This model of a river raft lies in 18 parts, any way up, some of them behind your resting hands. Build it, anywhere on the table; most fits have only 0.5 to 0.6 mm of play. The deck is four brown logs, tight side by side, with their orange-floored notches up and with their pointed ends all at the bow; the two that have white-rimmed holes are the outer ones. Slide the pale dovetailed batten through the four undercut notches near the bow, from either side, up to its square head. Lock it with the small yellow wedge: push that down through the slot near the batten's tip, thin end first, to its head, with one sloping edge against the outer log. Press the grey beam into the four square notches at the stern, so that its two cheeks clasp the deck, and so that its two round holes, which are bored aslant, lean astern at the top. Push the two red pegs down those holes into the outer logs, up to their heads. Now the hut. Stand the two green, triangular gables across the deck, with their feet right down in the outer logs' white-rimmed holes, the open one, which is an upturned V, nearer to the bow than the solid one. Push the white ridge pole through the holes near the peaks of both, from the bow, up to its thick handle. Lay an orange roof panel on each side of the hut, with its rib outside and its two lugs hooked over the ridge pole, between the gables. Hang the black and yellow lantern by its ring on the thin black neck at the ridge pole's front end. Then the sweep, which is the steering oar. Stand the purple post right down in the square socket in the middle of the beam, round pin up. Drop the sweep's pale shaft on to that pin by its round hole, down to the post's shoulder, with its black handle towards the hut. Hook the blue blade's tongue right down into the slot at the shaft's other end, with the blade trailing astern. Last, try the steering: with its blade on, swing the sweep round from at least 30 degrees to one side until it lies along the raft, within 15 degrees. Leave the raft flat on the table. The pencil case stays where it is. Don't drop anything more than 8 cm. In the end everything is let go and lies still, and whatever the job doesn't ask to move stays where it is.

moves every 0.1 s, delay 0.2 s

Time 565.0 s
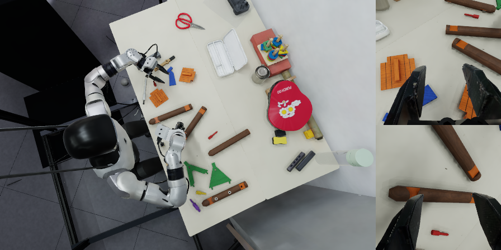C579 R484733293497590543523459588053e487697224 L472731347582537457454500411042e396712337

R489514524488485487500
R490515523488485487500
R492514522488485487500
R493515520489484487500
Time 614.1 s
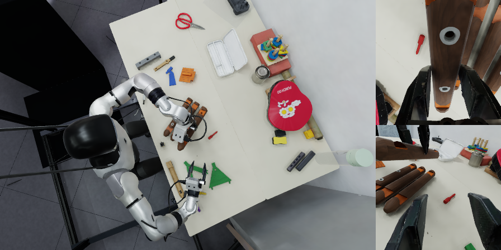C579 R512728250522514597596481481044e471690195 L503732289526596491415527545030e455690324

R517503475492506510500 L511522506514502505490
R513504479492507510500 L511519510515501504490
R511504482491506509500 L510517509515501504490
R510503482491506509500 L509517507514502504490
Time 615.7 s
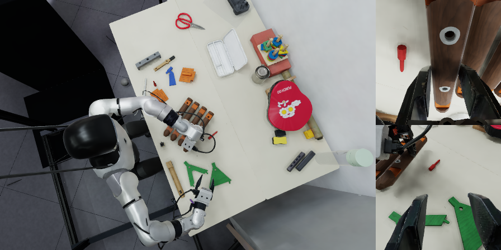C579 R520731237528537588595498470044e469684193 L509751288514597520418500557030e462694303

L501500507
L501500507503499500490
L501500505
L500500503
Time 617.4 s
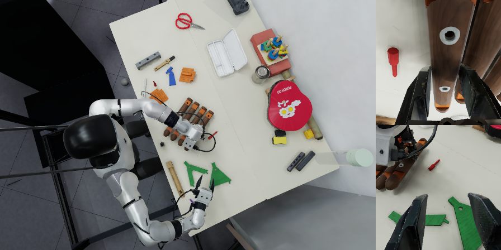C579 R520731237528537588595498470044e469684193 L510756290514596523417499556030e462697301

L499509500
L499509499
L499507499
L499504500
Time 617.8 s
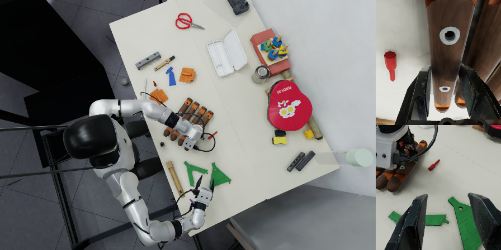C579 R520731237528537588595498470044e469684193 L510758290514596523417499556030e462698300

L499503500
L499502500
L499502500
L499503499
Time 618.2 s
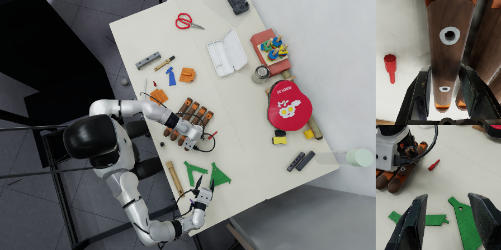C579 R520731237528537588595498470044e469684193 L510759290514596523417499556030e462699300

L499502499
hold
hold
hold
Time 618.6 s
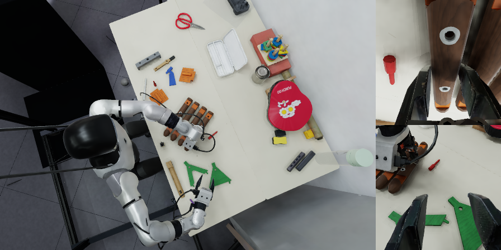C579 R520731237528537588595498470044e469684193 L510759290514596523417499556030e462699300

L499501500500500500514
L499501500499500500506
hold
hold
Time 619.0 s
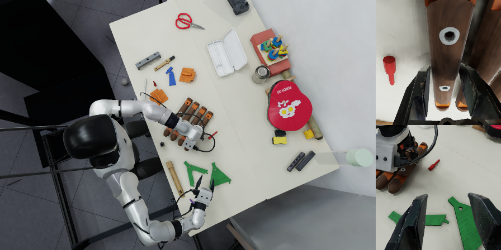C579 R520731237528537588595498470044e469684193 L510759290515596523417499556038e462699300

hold
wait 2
L500495499
L500490499
L501482499
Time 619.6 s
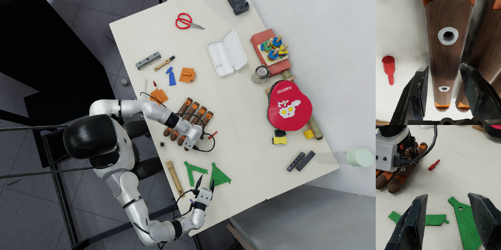C579 R520731237528537588595498470044e469684193 L510759290514596522417499556036e462698301

L501476498
L500474498
L499474497
L499484497
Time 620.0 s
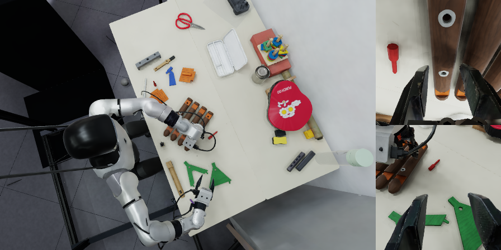C579 R520731237528537588595498470044e469684193 L510752291515596523417499556036e462695303

L499492496
L500497498
L501498498
L501498499
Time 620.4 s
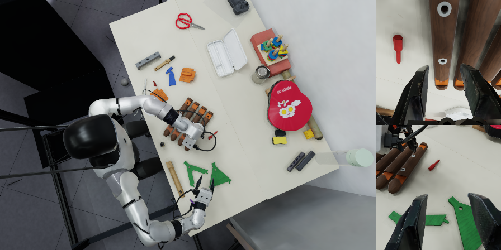C579 R520731237528537588595498470044e469684193 L510749291514596523417499556036e462692304

L501498499
L500498498
hold
hold
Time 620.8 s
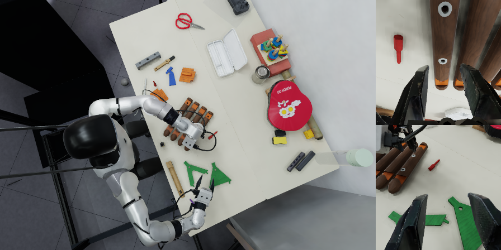C579 R520731237528537588595498470044e469684193 L510748291514596523417499556036e462692304

hold
hold
L499491502495494498500
L498483503490489496500
L496478504487485495500
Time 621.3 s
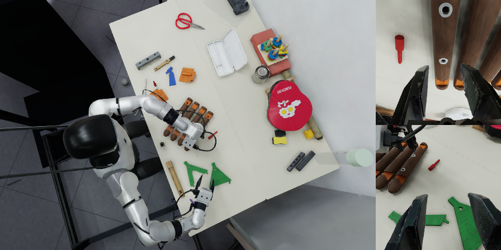C579 R520731237528537588595498470044e469684193 L510747291514597521416500555036e462691306

L494478501485485495500
R499503511497498501489 L493479502485485495500
R499506521493495502489 L494479503484485495500
R497510533491493503481 L494482502486487495500
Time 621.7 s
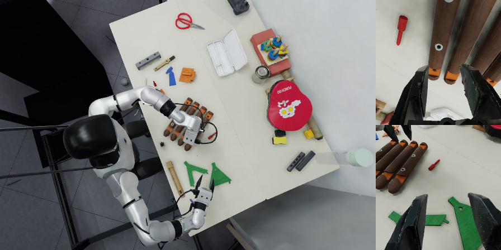C579 R520731238528538588595497470040e469684194 L508740294517598510407513536036e460688314

R497514538491494503486 L494484501487488496500
R496514537492495503492 L494488501489490497500e491494515
R496513538492495503487 L495489502489490497500e491494514
R497512539492495503488 L494490503489490497500
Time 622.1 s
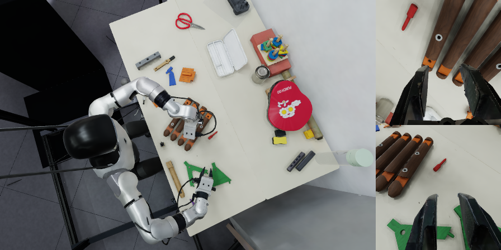C579 R520734250521547586597497477022e472684196 L507734296522598498404522518036e456686322

R497512542493495502493 L494490504490490496500
R497513541493495502490 L494489503489491496500
R497513541493495502491 L494489504489490496500
R498512541493495502500 L494490505489490496500
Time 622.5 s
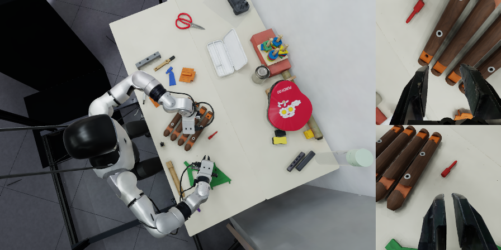C579 R519739263516555582599498483002e478686201 L505730299526596490404526503036e452684327

R499514539492495501500 L495490505489490496500
R500515538492495501500e516513529 L495490505489491496500
R500516537492495501500e515514531 L495489505489490495500
R502518534492495500500 L493488508488488495500
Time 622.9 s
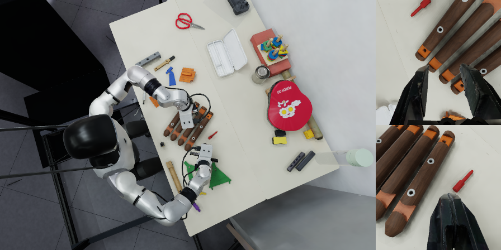C579 R518745278508563578600499490000e484689211 L502728302531593483405529486036e447685332

R503523529491495500500 L491488510486486494500
R503515518494496499500 L491487512485485494500
R503506507497498499500 L491487512485485493500
R503498501 L491487512485485493500
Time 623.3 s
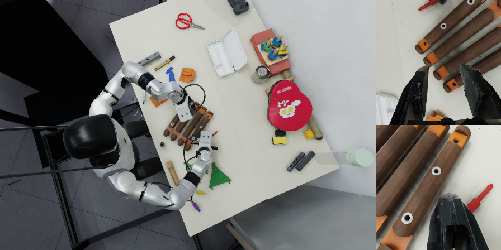C579 R517753288502570572600501496000e488693220 L499725307539589475411530466036e441688338

R500496504 L490488514485485493500
R499496505 L491488514485485493500
R499496505 L491488514485485492500
R499498504 L491488515485485492500
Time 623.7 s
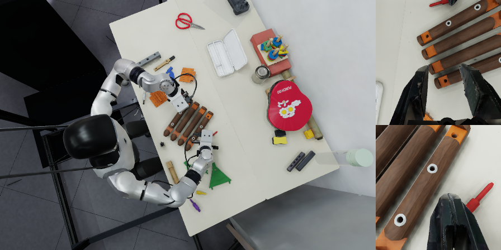C579 R518753287504570571600500495000e488694222 L495722312550581469422527444036e432692342

R499499503 L491488515485485492500
R499499502 L491488516486485492500
L491490516486484492500
L491490517486484492500e475519499
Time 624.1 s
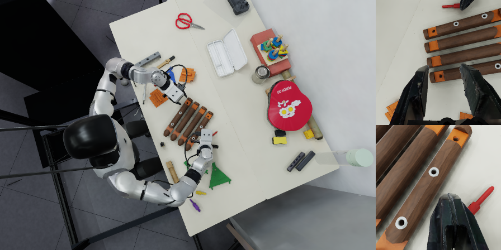C579 R518752288503570571600499496000e488694222 L491721318561572467436519426036e422697344

L491490516485484491500e476520497
L491490518486484491500
L490490519487484491500
L490491520488490489500
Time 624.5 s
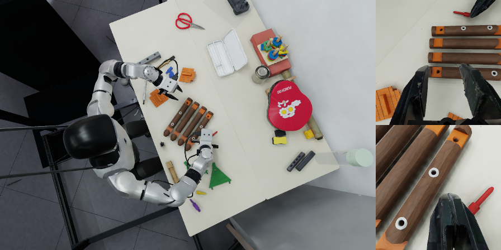C579 R518752288503570571600499496000e488694223 L487721324571563468454507412036e412703343

L487494522489496488500
L486496526492504484500
L486496529495509481500
L484503531499508486500
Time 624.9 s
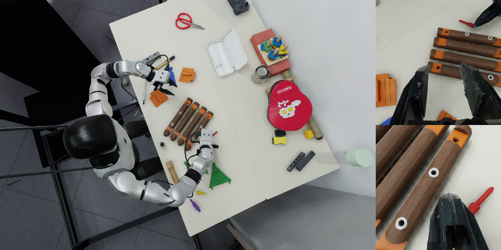C579 R518752288503570571600499496000e488694223 L482721330579549463460496408036e403708341

L482509531502504492500
L482513527503502497500
L485512521
L488512516
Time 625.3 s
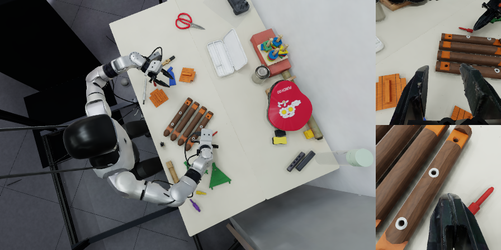C579 R518752288503570571600499496000e488694223 L477723340582537457454499411036e397711338

L490513511
L492513508
L493512506
L493512505
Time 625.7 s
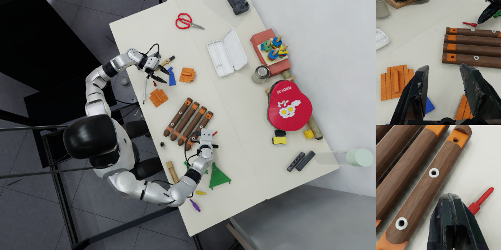C579 R518752288503570571600499496000e488694223 L474726345583536457454501411036e397712337

L494510504
L494510503
L494510503
L495508502
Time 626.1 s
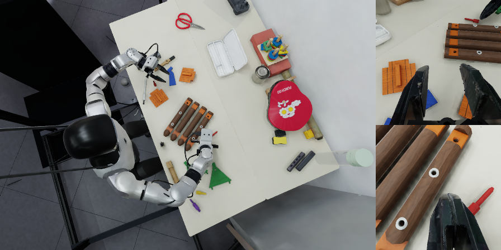C579 R518752288503570571600499496000e488694223 L473729347583536457454500411036e397713336

L496506501
L497504499
L497503499
L497503498
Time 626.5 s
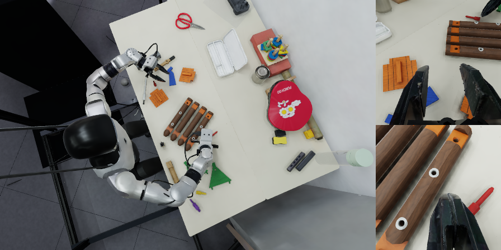C579 R518752288503570571600499496000e488694223 L473730348583536457454501411035e397714336

L497503498
L498502499
hold
hold
hold
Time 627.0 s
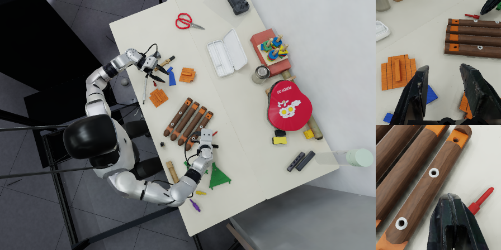C579 R518752288503570571600499496000e488694223 L472731347582537457454501411035e397714336

R499507500
R498515500
R498521500500501501500
R498523499
R494516501
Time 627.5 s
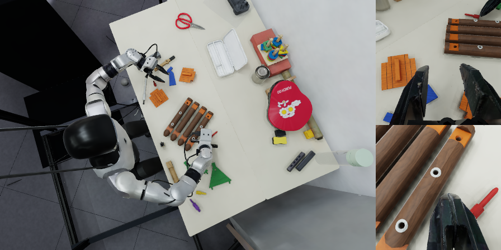C579 R517755289502570572600500497000e488696223 L472731347582537457454501411035e397714336

R490509504
R486504506
R484505507
R483504507
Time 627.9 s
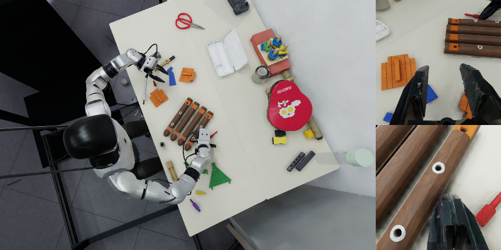C579 R516758290504569572600499495000e488698224 L472731347582537457454501411035e397714336

R483503509
R481502510
R481502510
R483502509
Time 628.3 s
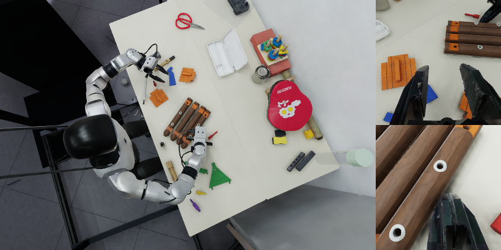C579 R512759292505570571600498495000e488698224 L472731347582537457454501411035e397714336

R486501508
R489501506
R492501504
R496499501
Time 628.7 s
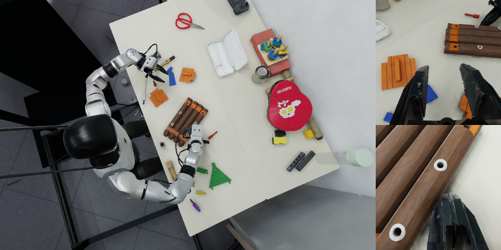C579 R509759294506570571600498494000e488698224 L472731347582537457454501411035e397714336

R499498499
R501490499
R502484499
R502480498
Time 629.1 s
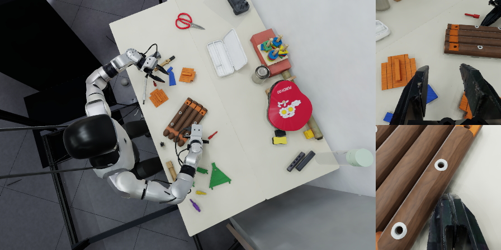C579 R509758294504570571600498496000e488697224 L472731347582537457454501411035e397714336

R499480498
R497487499
R496495500
R496500501
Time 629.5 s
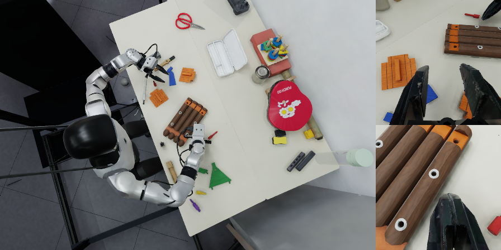C579 R511751293505570571600498495000e488693222 L472731347582538457454501411035e397714336

R498500501
R498501501
R498501501
hold
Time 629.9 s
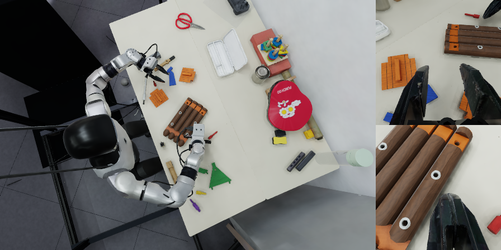C579 R510751293504570571600499495000e488693222 L472731347582538457454501411035e397714336

hold
hold
R502497489504502499500 L499499502508499501512
R504493477507505499500 L498498505516499502512
R505488468509505498500 L497496507519500502507
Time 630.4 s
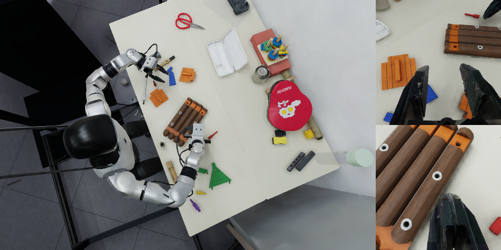C579 R510751292504570572600500495000e487692220 L472731348582539458454502411040e396713336

R504485467509504497500 L499494509518500501500
R504485467508502496500 L498495510516500501500
R503485466508502497500 L498496511516500501500
R504486466507501497500 L498497512516500500500
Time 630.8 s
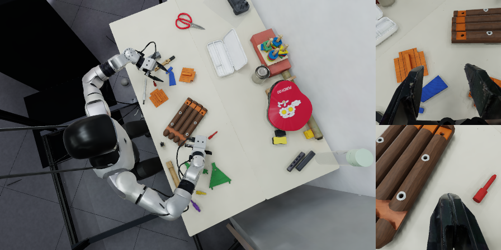C579 R513747279512563577599499486000e483690209 L470731350580550468453519414046e394710337

R505486464507502497500 L498496514515499500500
R502490476505501498500 L498497510511499500500
R502490475505501498500 L498497512511499501500
R503489470505501499500 L498497513512500501500
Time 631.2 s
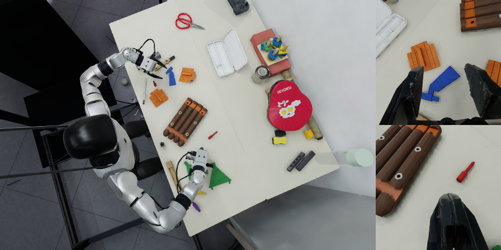C579 R515742267516556581598498482000e477688201 L469730354580556477453532418046e393708337

R506487461506503498500 L497497517515500501500
R505490472505503498500 L497498514511499500500
R505490473505503498500 L496498515511499500500
R506489468506503499500 L496497517512499501500
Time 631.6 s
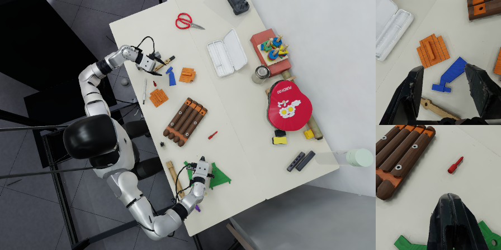C579 R516738257519551584598497480000e473686196 L468730358579560484452543423046e392706337

R508488458506505499500 L495498520514499501500
R506490469505504498500 L497498515511499501500
R506490469507506498500 L495498518513498501500
R506490465509507498500 L494497523517498501500
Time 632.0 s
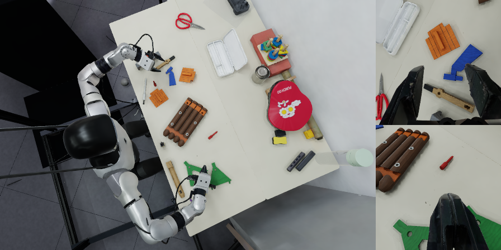C579 R518734247522545587597498477000e470685194 L467730363578563493451552430046e392705338

R507492468507507498500 L495498521515499501500
R505494480503504498500 L494497523516499501500
R502499490 L493498526519499502500
R500502492 L491498529522499502500
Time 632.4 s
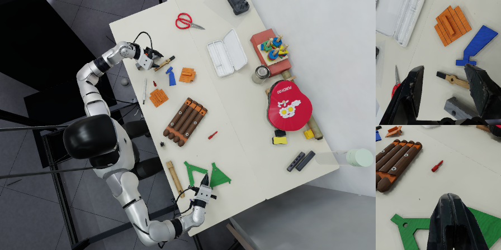C579 R520731239527536589596498472000e469685193 L465730369576564504451563440046e391704338

R500503493 L490498530524499502500
R499503494 L489498528524499502500
R499503493 L489498526524499502500
R499503495 L488497523524499502500
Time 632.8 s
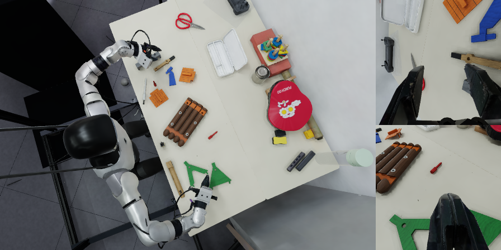C579 R520731239527536589596498472000e468685193 L462730379574563522449575458046e390703337

R500502497 L488497522524498502500
R500501498 L488498518524498502500
L489498515524499502500
L487499512521503504500
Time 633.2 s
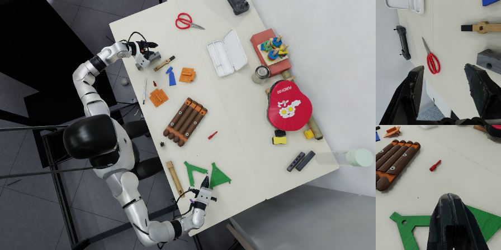C579 R520731238528537589596499471000e468685193 L458731385572558539445581480046e388702336

L487499509519507506500
L487501505516511509500
L487501504515512511500
L487502501514513512500
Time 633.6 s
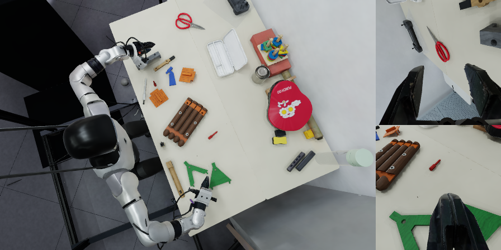C579 R520731237528537589596499471000e468685193 L453732388571553547439579503046e385701335

L486503499513513512500
L486504496513513512500
L487504495513513512500
L488505494514514512500
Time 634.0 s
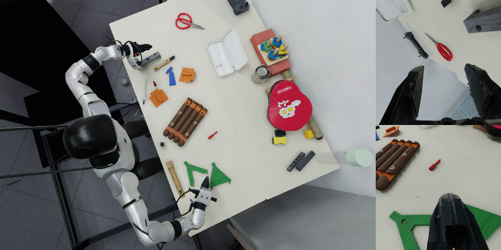C579 R520731237528537589596499471000e468685193 L448734387570557543430566525046e384697335

L489505492514514512500
L488506492514514512500
L489506492514514512500
L489508494514514512500
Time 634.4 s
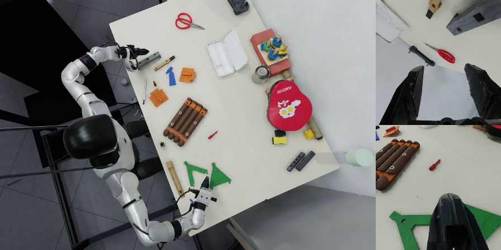C579 R520731237528537589596499471000e468685193 L444736384568561540427549547046e382694333

L489509494514513512500
L490509496514513512500
L491509497514513512500
L492511500514513512500
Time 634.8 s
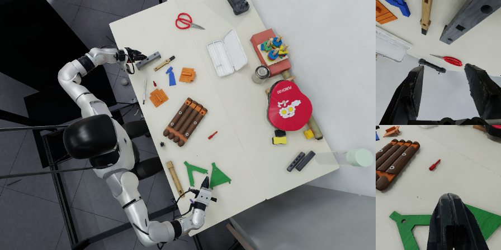C579 R520731237528537589596499471000e468685193 L441740381565566538431530566046e381692333

L493512501512511511500
L493511501509508509500
L493510502507506507500
L495510503506505505500
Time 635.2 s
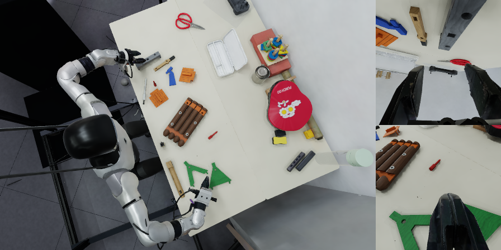C579 R520731237528537589596499471000e468685193 L440742381562568538440511579046e381690333

L495511504505504505500
L495511505505504505500
L494509505504502505500
L494506504502501503500
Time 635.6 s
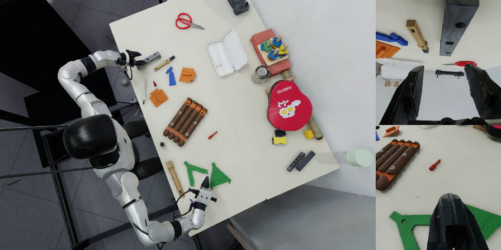C579 R520731237528537589596499471000e468685193 L440745381561569538445503584046e382690333

L494504503
L495502503
L495502503
L496501503
